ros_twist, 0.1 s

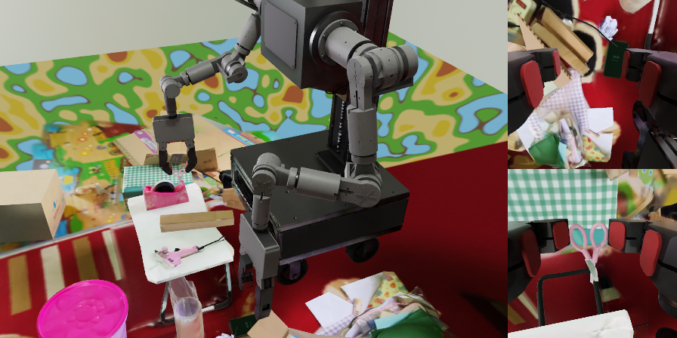R 425 -516 178, -3 3 -100, -97 23 4, 39. L 410 396 270, 6 0 -100, -1 -100 0, 106. Base. Camera 768 1309 1435, -30 -77 -56, -93 37 0

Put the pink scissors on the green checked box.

right_twist: {linear: {x: -0.039, y: -0.120, z: -0.146}, angular: {x: -0.09, y: -0.06, z: 0.38}}
right_gripper: {position: 0.029}
left_twist: {linear: {x: 0.000, y: 0.000, z: 0.000}, angular: {x: 0.00, y: 0.00, z: 0.00}}
left_gripper: {position: 0.106}
cmd_vel: {linear: {x: 0.000, y: 0.000}, angular: {z: 0.00}}
